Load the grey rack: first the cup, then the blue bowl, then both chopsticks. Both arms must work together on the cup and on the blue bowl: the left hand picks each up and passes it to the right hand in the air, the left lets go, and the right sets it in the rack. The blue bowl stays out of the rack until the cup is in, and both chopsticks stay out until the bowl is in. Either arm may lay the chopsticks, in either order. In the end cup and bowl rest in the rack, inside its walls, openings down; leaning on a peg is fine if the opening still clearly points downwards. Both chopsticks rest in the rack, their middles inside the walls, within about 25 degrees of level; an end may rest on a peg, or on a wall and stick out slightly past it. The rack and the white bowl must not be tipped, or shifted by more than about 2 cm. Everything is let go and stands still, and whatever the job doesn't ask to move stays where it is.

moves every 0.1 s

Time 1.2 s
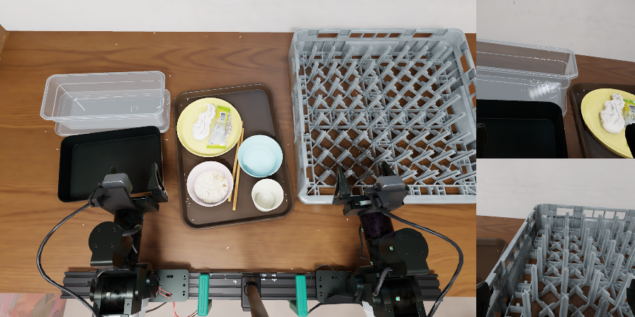C572 R564651297492507599600495508092 L442657298496514599599488506091

L506501499498501500500
L512502498495502501500
L523501496490503502494
L529496494488502502494
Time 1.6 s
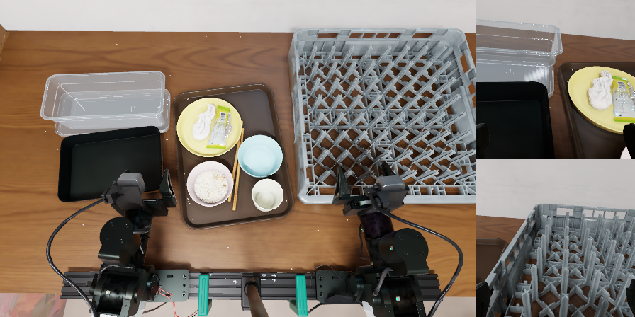C572 R564651297492507599600495508092 L450663297504527596600491498087

L539488492485502503491
L543487491482500504494
L548488492480498504490
L551488494480497502493
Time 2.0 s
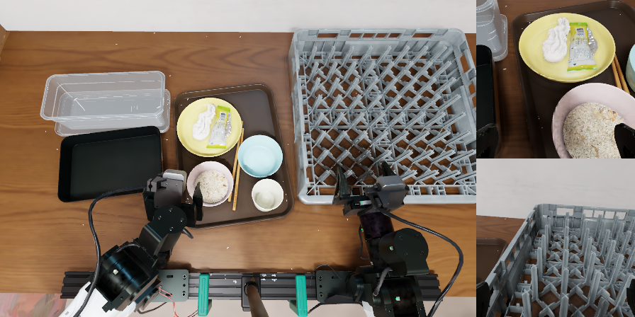C572 R564651297492507599600495508092 L469666291512556582599500485075

L556487496480497499490
L563488496479499497493
L568490495478501496490
L572494492476503496493
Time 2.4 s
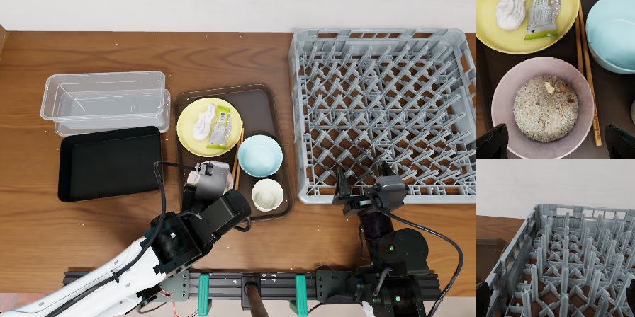C572 R564651297492507599600495508092 L488667288508578562598504482062

L566495491478504495492
L560496491480505494495
L545495492485504494500
L536494494489503495500
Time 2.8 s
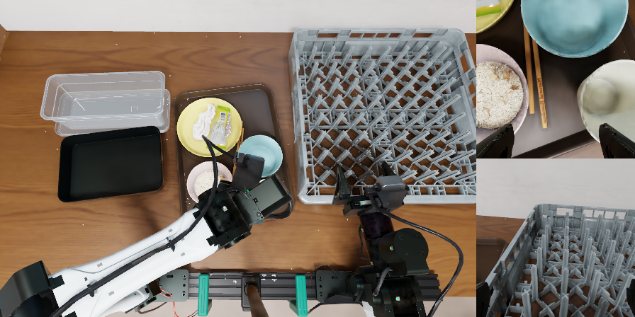C572 R564651297492507599600495508092 L503668286510590543597500477056

L524493496493502496500
L517493499497501496500
L511492500499500496500
L509492501500500497500
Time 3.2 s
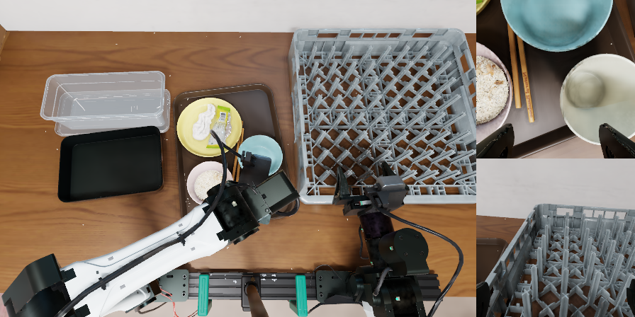C572 R564651297492507599600495508092 L506668284512592538597497476056

L509492502501500497500
L509491502501500497500
L507493502
L504496501
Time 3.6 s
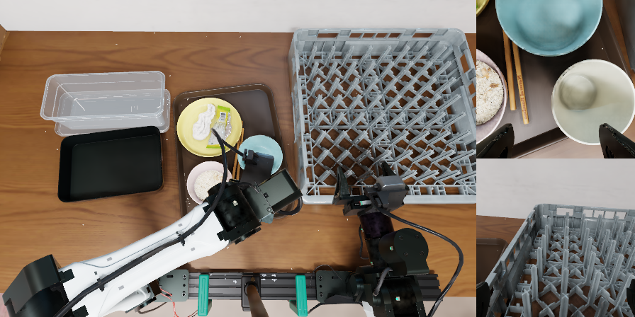C572 R564651297492507599600495508092 L508666285514591539597495476056

hold
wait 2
L497506500500500501500
L493512500499500502500
L489524501498500504500
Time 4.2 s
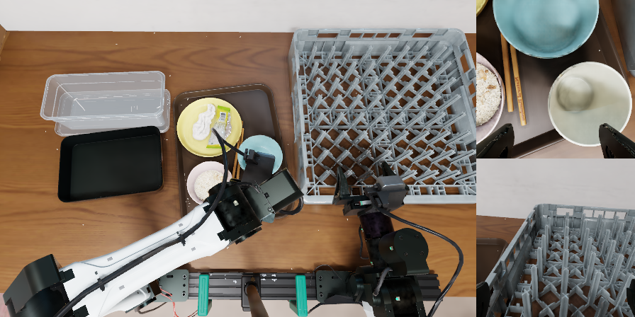C572 R564651297492507599600495508092 L509666285515591539597494476056

L484537501497500506500
L484543503496500507500
L487540506497500506500
L491532507498501504500
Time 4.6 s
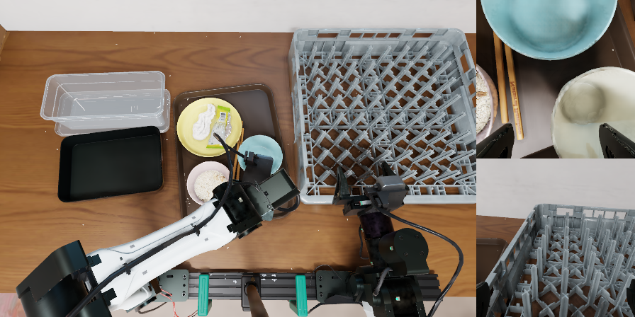C572 R564651297492507599600495508092 L508675287513591538597495477056

L492528506499501503500
L491522505
L491519503499501503500
L490514501499501503500
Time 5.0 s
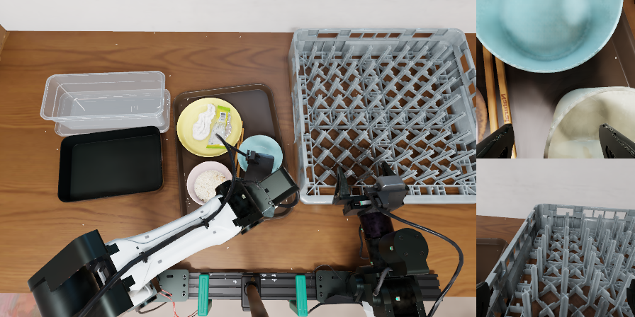C572 R564651297492507599600495508092 L510680289514591539597494477056

L489512499499501503500
L488511499499501503460
L488511499499501503460
L488511498499501504465
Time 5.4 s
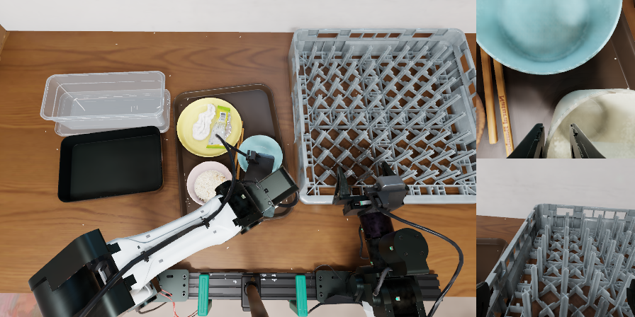C572 R564651297492507599600495508092 L510680290515591539597494477017

L488510498499500504483
L490508499499500503492
L490508499499500503492
L490508498499500503492
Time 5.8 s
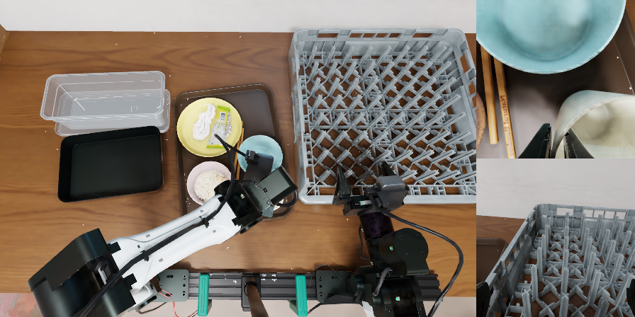C572 R564651297492507599600495508092 L510681290515591538597494477008

R498499501499499502500 L490503498499500503492
R496499502497498504500 L490499498499500504492
R492496505494495510500 L490488499499500502492
R488489507493492515500 L492477501
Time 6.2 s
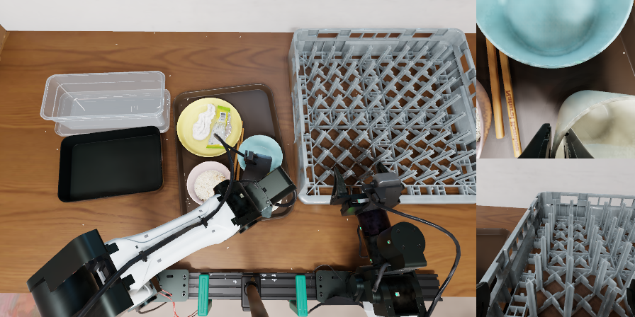C572 R563656298489515598599499511092 L507681288512593536597497477008

R482480509491489522500 L497465508500500493492
R477474511490487527500 L505454514502500485492
R473472512488484531500 L508449521502499475492
R471473513487483534500 L509452523501499470492
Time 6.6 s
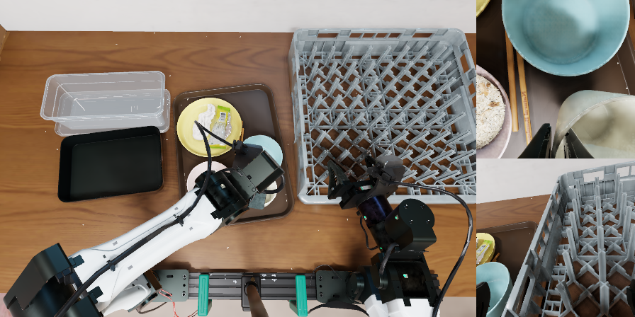C572 R558654302474528593595526519092 L505671293522591536597484481008

R469472513486482535500 L509461525499499464492
R467472512486482536500 L507470522496500461492
R468471512485482536500 L504479516493502460492
R469472511485482535500 L505482513492504459492
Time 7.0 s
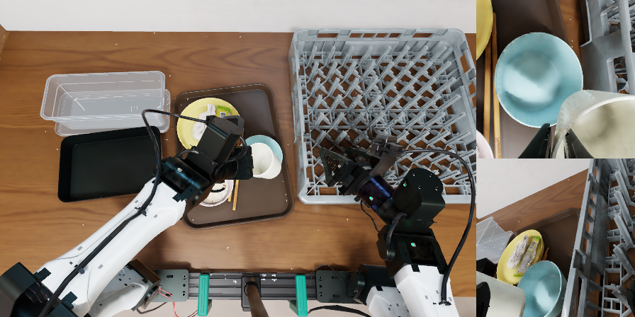C572 R551651306453532582579556523092 L505663305549577541587452486008

R470472511484482535500 L507479511492504457493
R470472510484482535500 L508477510491504456493
R471471510483482535500 L507480508489504457493
R472472510482481535500 L506485508486504457493
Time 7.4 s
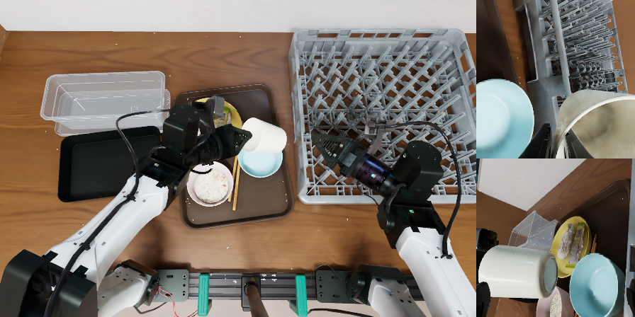C572 R542647312428525565548586520092 L506654317580540545552416483008

R472474509481481534500 L504489507483504459493
R472476507479481533500 L503491506481505460493
R476480505479483529500 L501495504480505466493
R478483503479484525500 L500500503479505471493
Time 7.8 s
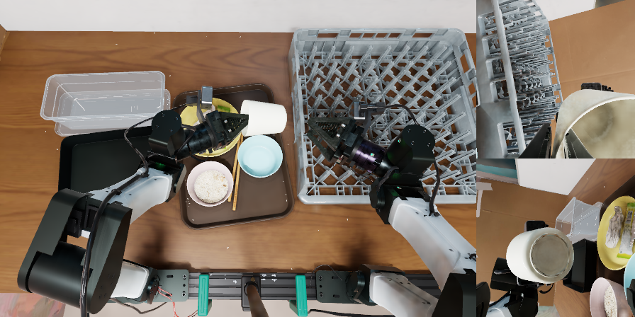C572 R536643316414508551516598511092 L506648324590505542513402483008

R483486502482488519500 L500503502480504479493
R487488502486490515500 L499504502482503484493
R492489501491494509500 L499502500487502490493
R495492501493496505500 L499501499491502495493
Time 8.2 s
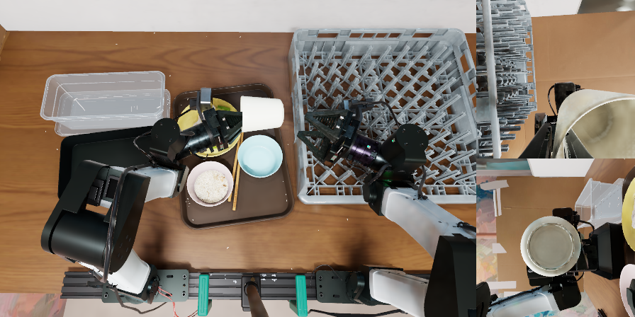C572 R533642317410502544502600500092 L507648325591495541497400494008

R496491501497497503500 L499501499494501498493
R497490502 L499500499497501499493
R497490502 L498499499
R497490502502498500500 L498499499
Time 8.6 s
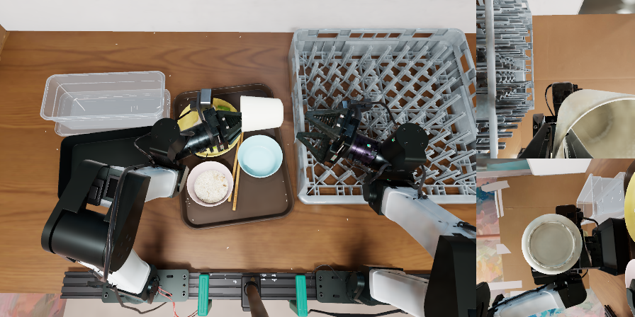C572 R532641316409502542500600496092 L507649325591495540496400498008

R498492502503499500500
R499495501
R499497500
hold
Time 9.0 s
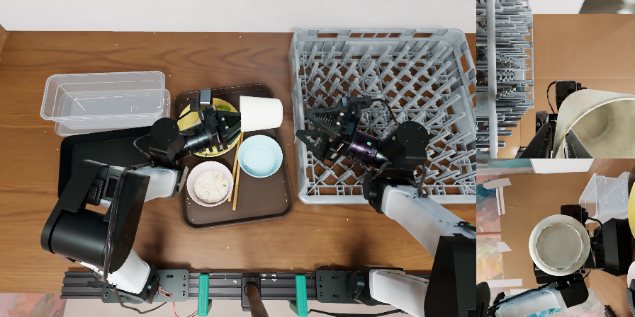C572 R532640317409501541500600498092 L506649325592496540495400500008

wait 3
R497500502
R493501503
R485502507
R479505512
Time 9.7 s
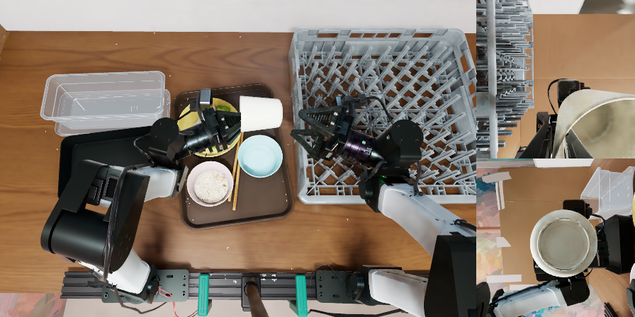C572 R527639317408500538500600499092 L506649325592496540495400500008

R476505516
R475505518499504500500
R479503518499504500500
R482503518499505500500
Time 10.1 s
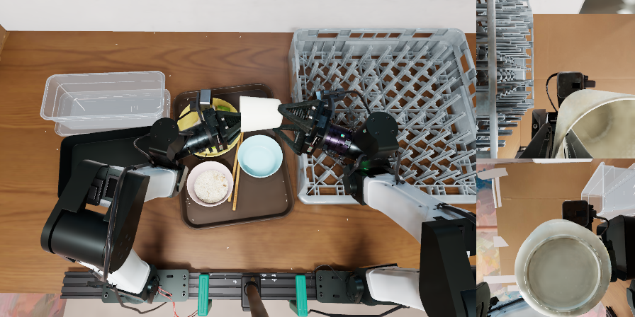C572 R519640319407501537500600499092 L506649325592496540495400500008

R489503515499505500500
R494504512499504500500
R499504509498504500500
R500504506499503500500
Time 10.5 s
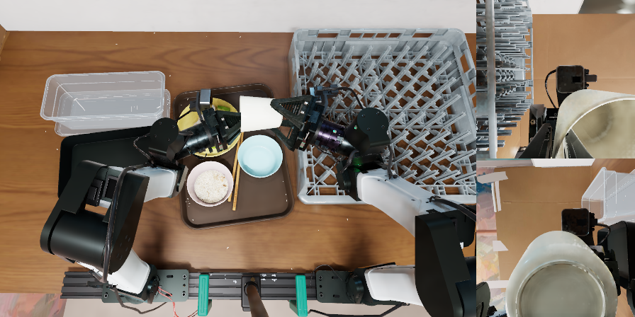C572 R515640322408501538500600499092 L506648324592495540495400499008

R501503505499503500460
R501504504499502500460
R501504504499502500460
R502503504499502500460
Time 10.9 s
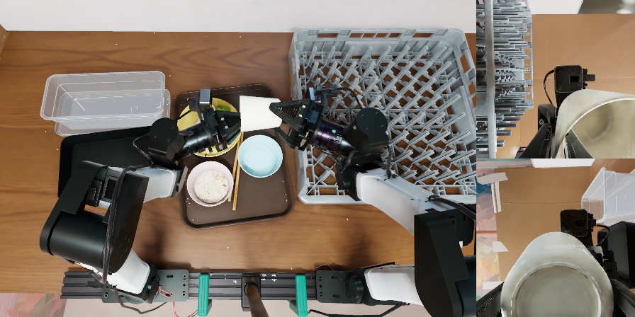C572 R515640323408501539500600498064 L506648324592495540495400499008

R502503504499502500460
R502502503499502500460
R502502503
R502502503
R502502503
R501502503
R501502503
R501502503
R501501503
R501501502
R501501502
R501501502
R501501502
R501501502
R501501502
R501501502
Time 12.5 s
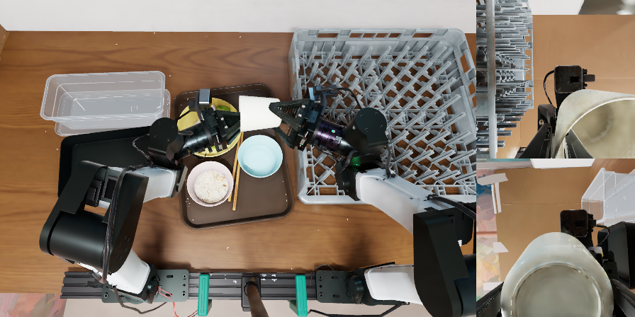C572 R515640323408501539500600498064 L506648325591495540495400499008

hold
hold
hold
L501500500500500500531
L500500500500500500531
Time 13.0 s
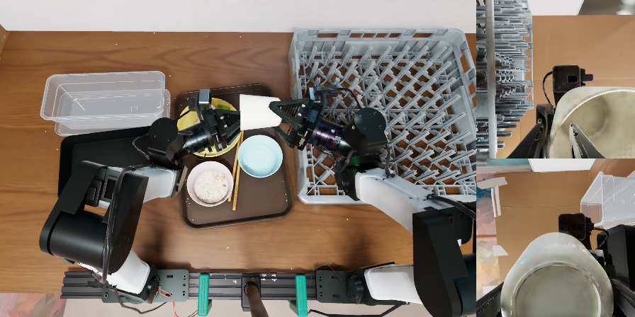C572 R516642324409502542500600496064 L506648325591495540495400499027

L500501500500500500520
R497494491503495500490
R496493489503494500490
R496493490503494500490 L500502500
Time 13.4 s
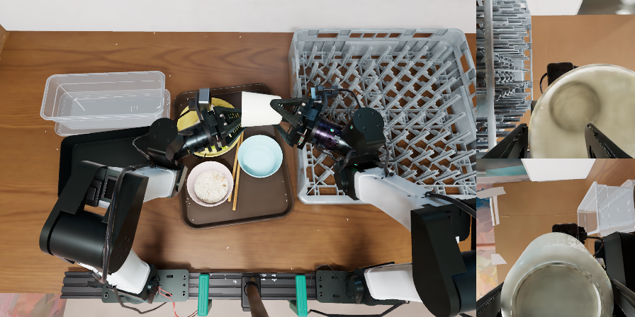C572 R516643326410502544500600496064 L506648325591495540495400498038

R497493490502495500490 L497502499
R497494492502496500490 L493502497
R502493494502497501490 L487503493
R506496497 L480503490499501502500
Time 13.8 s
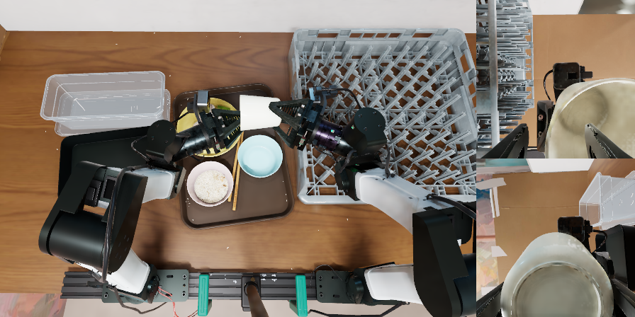C572 R515641323409501540500600497064 L504649324591496540496400500038

R515497499500500498490 L477502489499502506500
R523497501498502496490 L478499487501503510500
R534493501498504491490 L485496486505506517500
R540487503500505487490 L490496486508508522500
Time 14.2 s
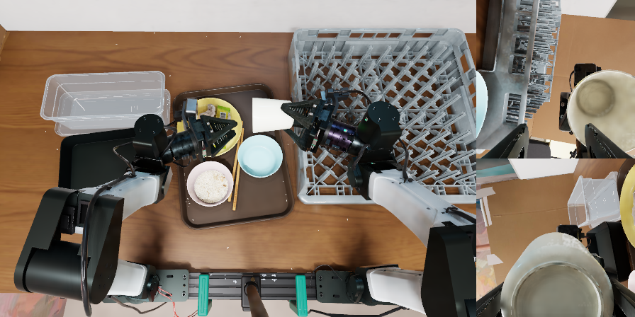C572 R524643323410512542506599484064 L497656319591515538510402517038

R547480504502507480490 L499490492514511527500
R550477505505507475490 L504481501521513530500
R553476508507507470490 L507481506523514533500
R556480512508507465490 L508486509523515535500
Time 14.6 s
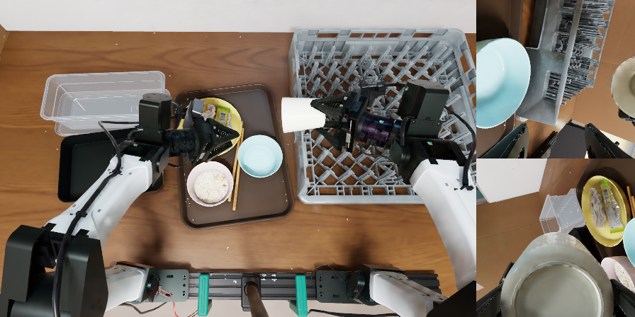C572 R540638322420538545526591468064 L498657314586545523542411518038

R560488514506508462490 L506492511521514536500
R563496515503508461490 L504498512518513537500
R566509516497510461490 L501512511513511538500
R569518515493511461490 L498520510510510539500
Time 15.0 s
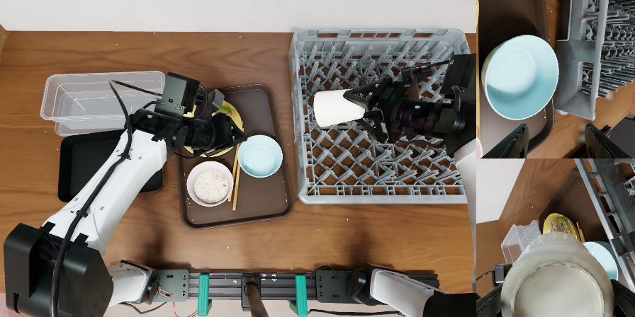C572 R555633323439561551550579465064 L500657313570569516570428503038

R571524512490512461490 L494527509509509538500
R573526510488513461490 L491530509508508538500
R575528508486514462490 L488529508506507534495
R577530506485515462490 L488526508506505529495
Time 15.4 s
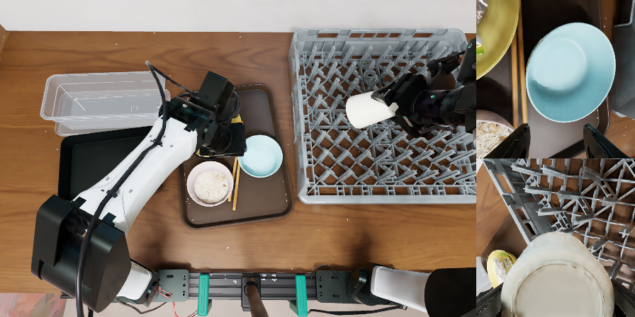C572 R577639327475584548571549450064 L499668312539591511592462492034

R577531504485515463490 L489517509506504522500
R577531501484515464490 L491511508505502517500
R569528500485514468490 L495503509504501511500
R563525500487513471490 L497500508503500507500
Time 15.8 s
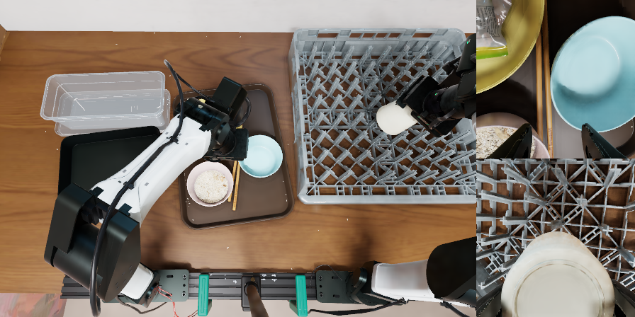C572 R595647328509592537575519437064 L497673312525596511596476488033

R550518500491511477490 L499497507503500504500
R540514499492509482490 L500497506502500502500
R527511497494506488490 L501497505
R519510498495505492490 L501497505
